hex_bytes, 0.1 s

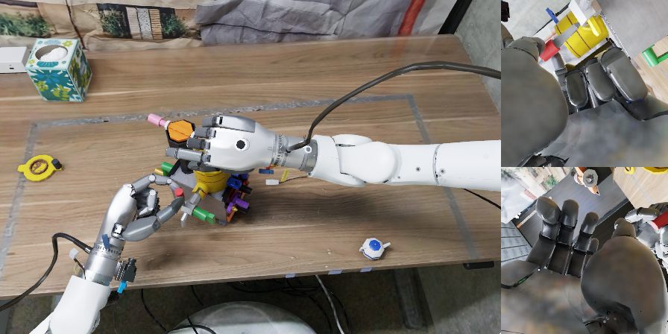R -118 614 421, -82 57 -10, -57 -82 0, 40, tips -71 138 237, -72 190 235, -92 134 186, -105 129 163, -107 127 139. L -134 686 386, 94 15 30, -31 5 95, 12, tips -67 150 216, -67 174 217, -36 153 135, -15 153 131, 1 157 123. Camera 876, 0 84 55, 100 0 0

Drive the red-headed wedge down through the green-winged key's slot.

8008008008008008008F78008008008008008008008008008008008008008008007F58177FC7F7827821FFF800800800800800800800800800800800800800800800
